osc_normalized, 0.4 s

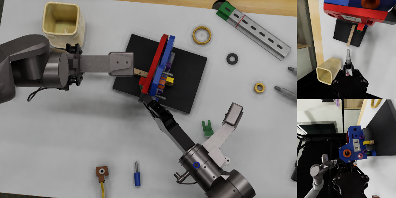R 344 16 123, 69 72 -7, -10 0 -99, 12. L 418 176 86, 27 -9 -96, -96 -11 -26, 21. Camera 149 -7 1087, 20 2 -98, 10 -99 0

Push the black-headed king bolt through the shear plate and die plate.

[0.004, 0.003, 0.008, -0.001, -0.005, 0.000, 1.00, 0.297, -0.150, 0.082, -0.096, 0.187, -0.234, 1.00]
